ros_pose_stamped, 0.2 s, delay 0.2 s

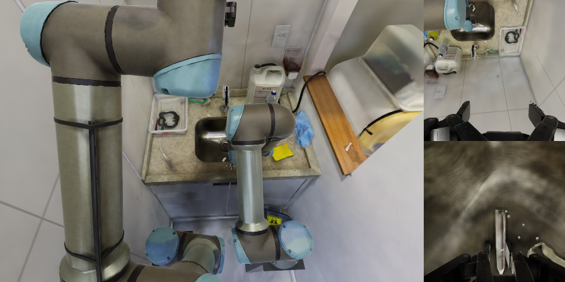R 556 -147 -155, 4 -27 -96, -62 75 -24, 26. L 367 68 789, 71 6 -71, 2 100 10, 88. Camera -123 48 1062, 55 -1 -84, -4 -100 -2
right_pose: {position: {x: 0.5564, y: -0.1467, z: -0.1551}, orientation: {x: 0.330, y: -0.934, z: 0.135, w: 0.024}}
right_gripper: {position: 0.0259}
left_pose: {position: {x: 0.3671, y: 0.0678, z: 0.7887}, orientation: {x: 0.027, y: 0.923, z: 0.042, w: 0.381}}
left_gripper: {position: 0.0876}

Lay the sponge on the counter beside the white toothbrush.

right_pose: {position: {x: 0.5566, y: -0.1467, z: -0.1341}, orientation: {x: 0.330, y: -0.934, z: 0.135, w: 0.024}}
right_gripper: {position: 0.0662}
left_pose: {position: {x: 0.3672, y: 0.0678, z: 0.7886}, orientation: {x: 0.026, y: 0.923, z: 0.042, w: 0.381}}
